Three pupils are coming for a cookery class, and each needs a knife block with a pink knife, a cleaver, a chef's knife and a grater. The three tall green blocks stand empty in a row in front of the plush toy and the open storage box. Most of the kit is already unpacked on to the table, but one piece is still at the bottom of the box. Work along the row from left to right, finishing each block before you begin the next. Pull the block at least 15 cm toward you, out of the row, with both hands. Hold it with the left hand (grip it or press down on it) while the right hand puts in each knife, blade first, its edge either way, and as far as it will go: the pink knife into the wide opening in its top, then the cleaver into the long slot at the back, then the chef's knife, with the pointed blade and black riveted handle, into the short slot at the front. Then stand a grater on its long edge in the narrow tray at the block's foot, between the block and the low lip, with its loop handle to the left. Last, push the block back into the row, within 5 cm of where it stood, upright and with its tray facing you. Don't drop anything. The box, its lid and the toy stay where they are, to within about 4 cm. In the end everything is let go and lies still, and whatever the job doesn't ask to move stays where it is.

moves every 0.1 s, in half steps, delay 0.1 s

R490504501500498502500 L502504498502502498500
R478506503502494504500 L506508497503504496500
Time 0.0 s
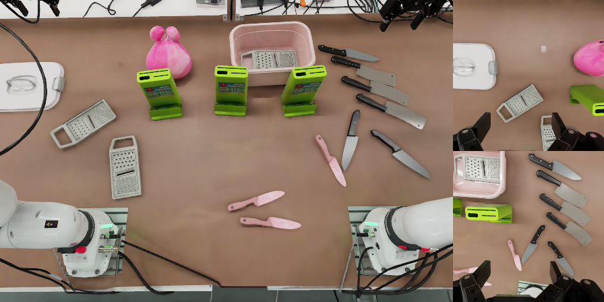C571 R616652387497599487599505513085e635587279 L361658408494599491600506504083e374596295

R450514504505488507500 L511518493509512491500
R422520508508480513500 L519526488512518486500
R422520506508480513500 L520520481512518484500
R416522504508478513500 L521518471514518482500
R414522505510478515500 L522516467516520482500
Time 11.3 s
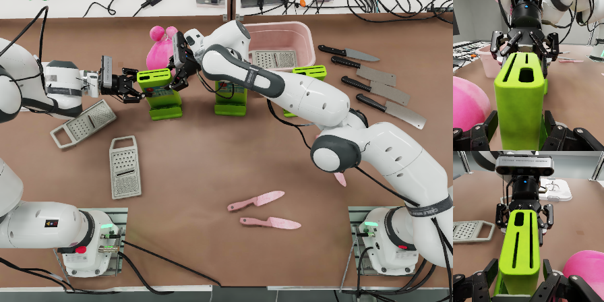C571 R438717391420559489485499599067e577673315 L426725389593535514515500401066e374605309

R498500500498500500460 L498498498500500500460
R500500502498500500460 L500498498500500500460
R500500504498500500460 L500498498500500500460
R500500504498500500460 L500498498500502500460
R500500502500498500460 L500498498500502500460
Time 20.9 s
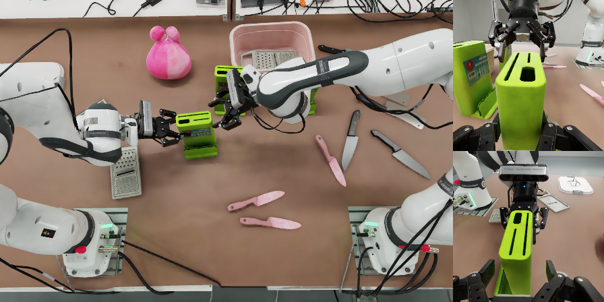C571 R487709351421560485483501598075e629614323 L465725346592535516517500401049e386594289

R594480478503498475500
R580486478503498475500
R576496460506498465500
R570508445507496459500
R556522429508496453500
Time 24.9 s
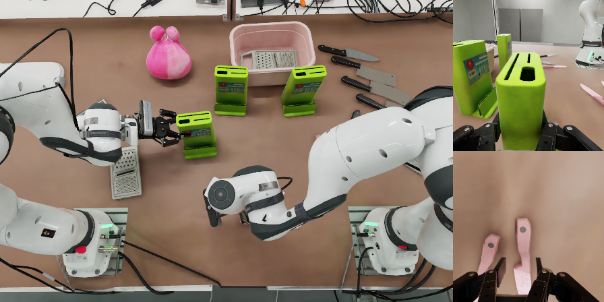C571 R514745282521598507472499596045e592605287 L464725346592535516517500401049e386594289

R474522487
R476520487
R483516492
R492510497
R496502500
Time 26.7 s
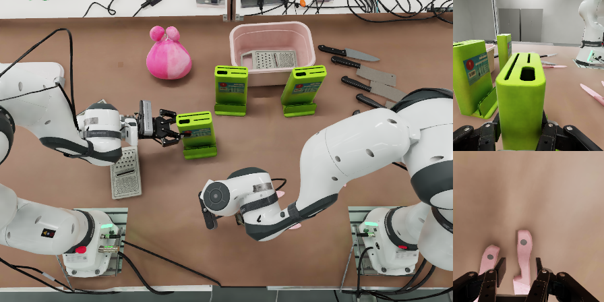C571 R510748281519598506470500595045e589607287 L464725346592535516517500401049e386594289

R508500499
R506500499
hold
hold
hold
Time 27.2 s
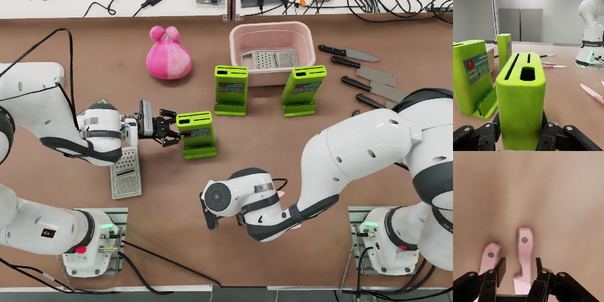C571 R511748281520598507470500595045e590607287 L464725346592535516517500401049e386594289

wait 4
R500504500
R503506506
R505508507
R505510511
R506512513
R503510512
R501516508
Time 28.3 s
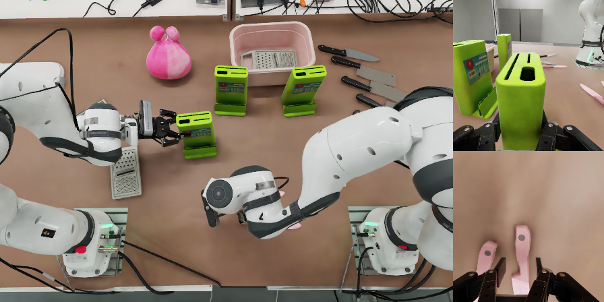C571 R512749282520598506471500596045e590607288 L464725346592535516517500401049e386594289

R499520506
R499518504
R497524504
R495528505
R493526505
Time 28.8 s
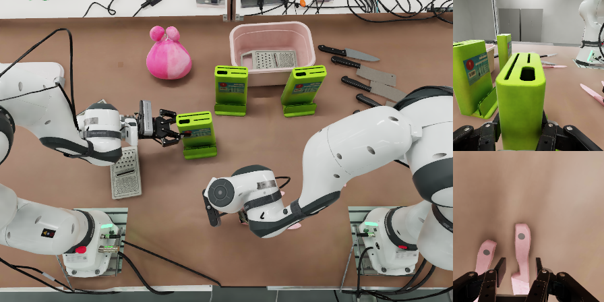C571 R513750282520598505471501596045e590607288 L464725346592535516517500401049e386594289

R492532503
R490536501
R490534501
R490536501
R488538501
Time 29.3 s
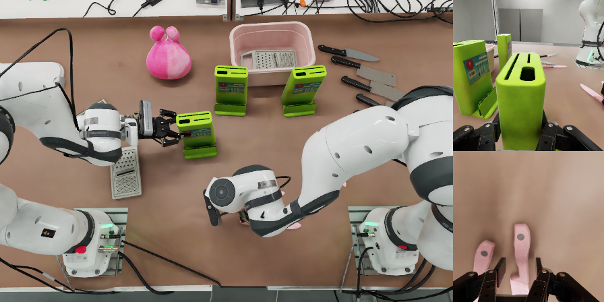C571 R513752282520598505470501595045e589608289 L464725346592535516517500401049e386594289

R488534499
R488530499
R488526499
R486522502
R486522502
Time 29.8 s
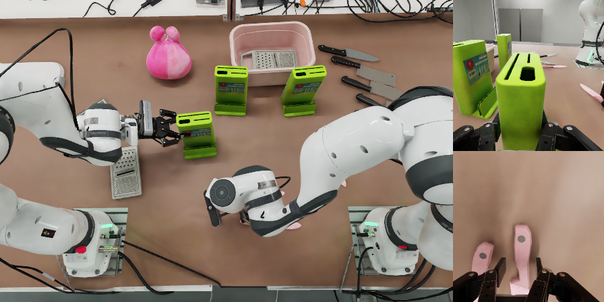C571 R514754282520598505469501595045e588609289 L464725346592535516517500401049e386594289

R486520502
R488514499
R490508501
R494502501
R498498502
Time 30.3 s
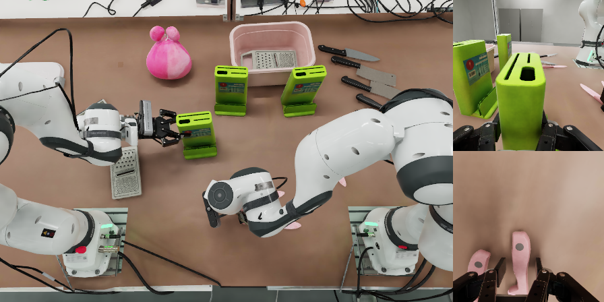C571 R512757282520598506470500595045e586611290 L464725346592535516517500401049e386594289

R502496502
R504494501
R504496501
R504496501
R504496501
R504496501
R504496501
R504496501
R504496501
R504496501
R502496502
R502496500
R502496500
R502496500
R502496500
R502496500
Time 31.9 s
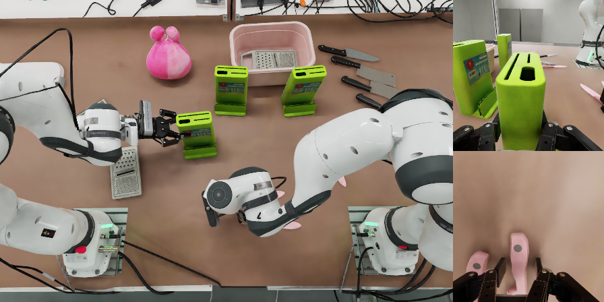C571 R512757283520598506470500595045e586611290 L464725346592535516517500401049e386594289

hold
hold
hold
R504500498
R504500498
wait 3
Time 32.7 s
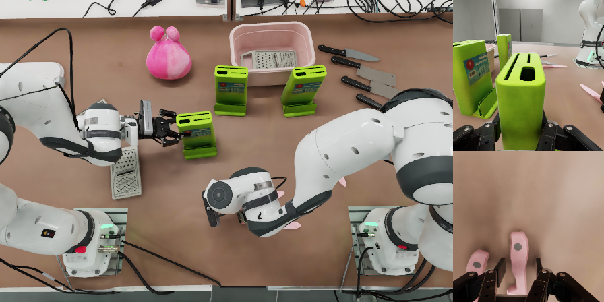C571 R512756283520598507470500595045e586611290 L464725346592535516517500401049e386594289

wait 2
R500502500500502500460
R500502500500502500460
R500502500500502500460
R500502500500502500472
R500502500498502500476
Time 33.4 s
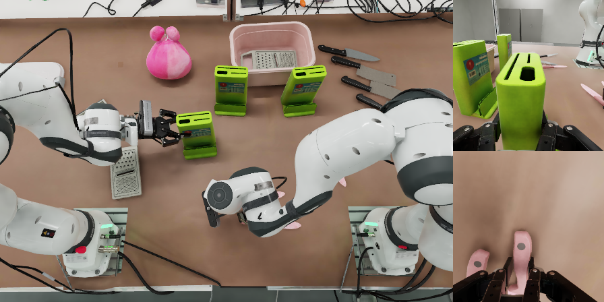C571 R512756283520598507470500595024e587610289 L464725346592535516517500401049e386594289

R498502500498502500476
R498502500498502500477
hold
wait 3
R498494496
R497486494
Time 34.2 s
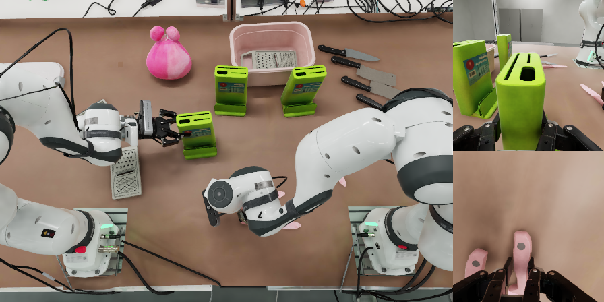C571 R512756283520598506471500596024e587610289 L464725346592535516517500401049e386594289

R495466495500500502490
R494444499502502504490
R491418507507508509490
R492402515514514512490
R491394525519522520490
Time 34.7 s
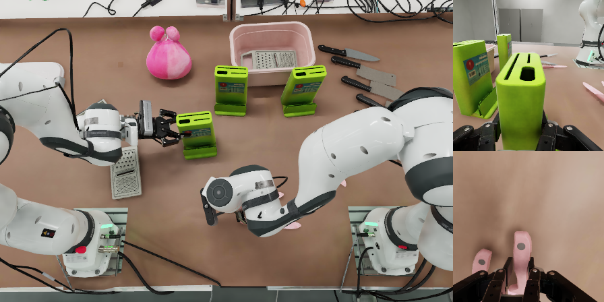C571 R509749283516599507475497597024e590606287 L464725346592535516517500401049e386594289

R490392530523528523490
R482394534526532527490
R477398539526534531490
R468400548526532533490
R463402555528532533490
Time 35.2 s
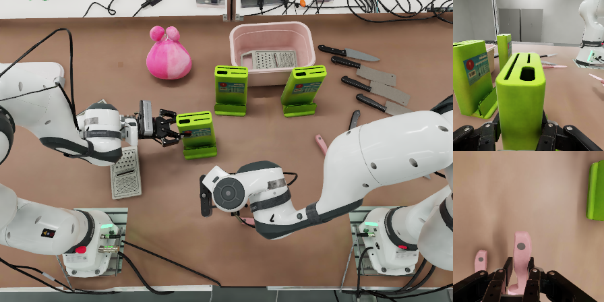C571 R504730289503598518498482598024e600597279 L464725346592535516517500401049e386594289

R459404562530532534490
R455402562530532534490
R451402561529530535490
R449400559529530535490
R445396561529530535490
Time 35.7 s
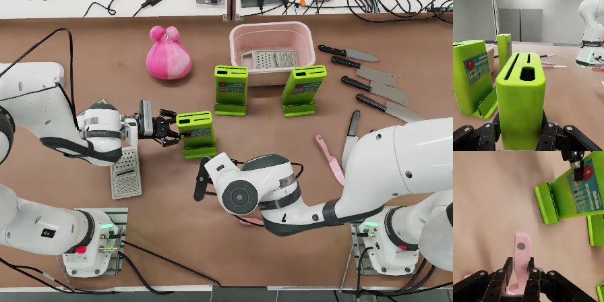C571 R496712302488592537527467590024e607593274 L464725346592535516517500401049e386594289

R439394562527532537490
R439394564527532535490
R440394566529532535490
R442394568528532533490
R442394566529532535490
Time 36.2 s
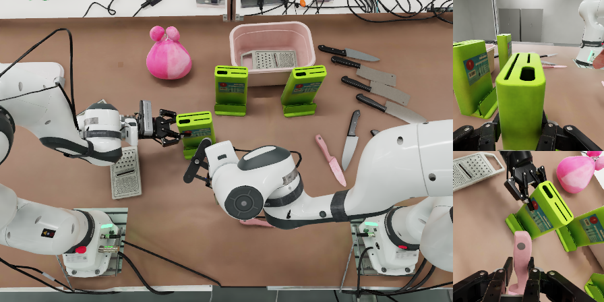C571 R487695313478582554553464576024e609591271 L464725346592535516517500401049e386594289

R442394566529532535490
R442394566529532535490
R442396566529532535490
R440400566527532535490
R437408564527532535490
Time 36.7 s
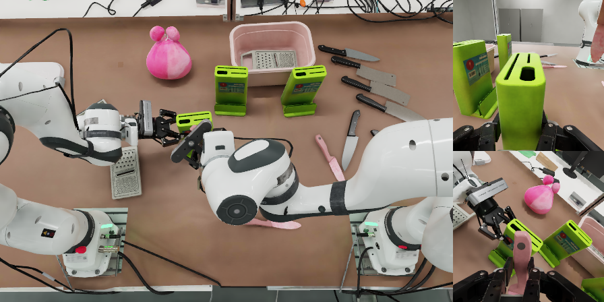C571 R480676324475566571576468557024e608592271 L464725346592535516517500401049e386594289

R433416565527530535490
R432424565527530535490
R432430565529530537490
R433434563529530537490
R435438559529530537490
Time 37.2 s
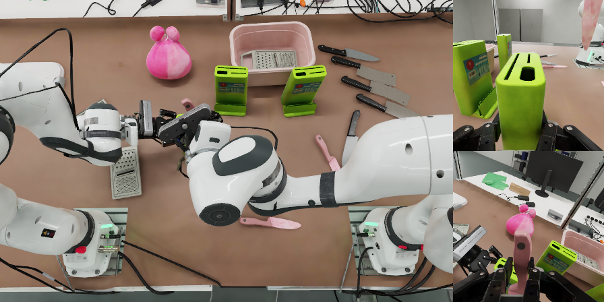C571 R473662335478548585591480535024e602595273 L464725346592535516517500401049e386594289

R438444554529528537490
R442448552529528537490
R445468543528526533490
R446484535526524529490
R450504522521516520490
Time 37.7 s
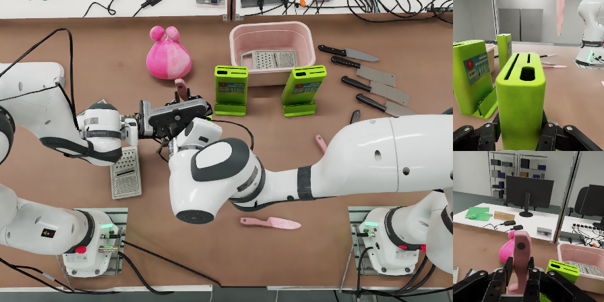C571 R468656343485532594598496517024e594600275 L464725346592535516517500401049e386594289

R455512514516510512490
R461512511511506507490
R467506508511504505490
R471500508511502505490
R472500505511502505490
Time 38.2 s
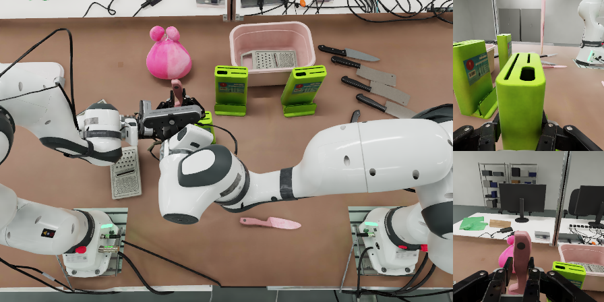C571 R465659345487529595599499514024e588604276 L464725346592535516517500401049e386594289

R474504503508500503490
R474502501508500501490
R476498501508500501490
R476494503508500501490
R476492503508500503490
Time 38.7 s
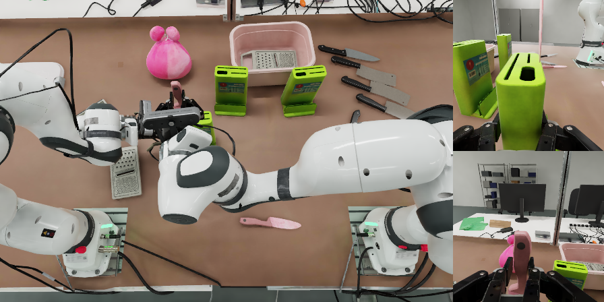C571 R465661345487529595599499513024e587605276 L464725346592535516517500401049e386594289

R478492503510500503490
R478492503510500501490
R480496502508500501490
R486498500
R492498501
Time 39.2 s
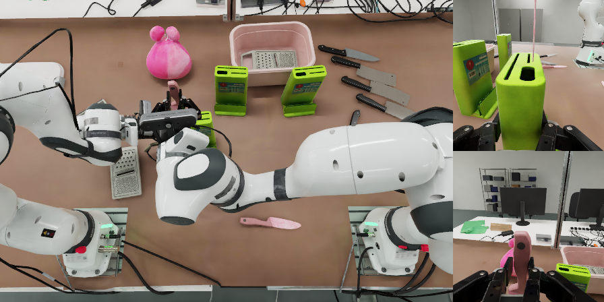C571 R462660345487525596599500514024e585606275 L464725346592535516517500401049e386594289

R498496502
R502496502
R504496501
R504498500
R504500500
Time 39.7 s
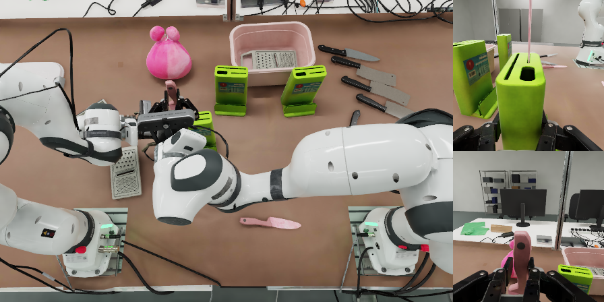C571 R461660345487525596599500513024e584607275 L464725346592535516517500401049e386594289

R504500500
R504500500
R504500500
R504500500
R504500500
R504500500
R504500500
R504500500
R504500500
R504500500
R504500500
R504498500
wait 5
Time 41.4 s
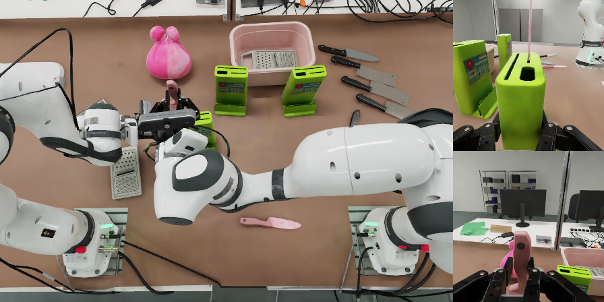C571 R462660345487524596599500513024e585607275 L464725346592535516517500401049e386594289

hold
R500514500498500496490
R504526501497500494490
R504542501
R502554502
R496574502
R492590503
